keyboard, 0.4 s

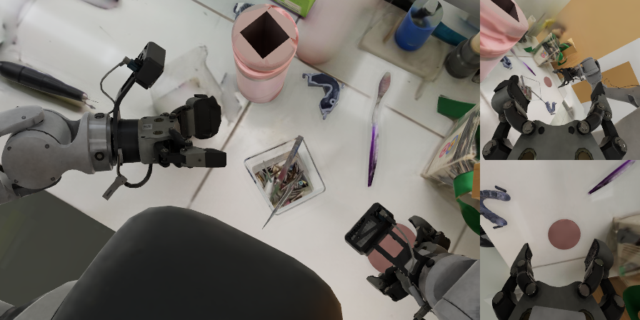R 234 1120 42, -24 93 27, 68 -4 73, 105. L -17 950 190, 100 3 7, 7 -81 -59, 120. Camera 1183, 0 99 16, 100 0 0

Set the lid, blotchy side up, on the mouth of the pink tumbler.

R> d3 f7 w4 k3 q3 x1 L> r4 s4 k3 e2 l2
